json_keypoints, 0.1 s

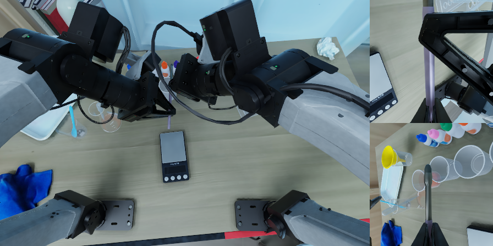R 281 22 180, 34 65 -68, -1 -72 -70, 5. L 219 32 175, -2 -71 -70, -1 -70 71, 5. Camera 55 -6 553, 34 1 -94, 0 -100 -1
{"right": {"points": [239.8, -56.3, 261.4, 280.9, 30.9, 188.8, 280.6, 13.0, 171.4]}, "left": {"points": [221.4, 117.1, 259.1, 219.1, 23.1, 183.5, 219.3, 40.8, 165.6]}}

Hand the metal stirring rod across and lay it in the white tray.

{"right": {"points": [238.9, -58.0, 261.0, 278.9, 27.7, 186.3, 278.6, 13.3, 172.4]}, "left": {"points": [221.0, 119.7, 258.1, 219.0, 28.7, 179.1, 219.2, 43.0, 165.2]}}
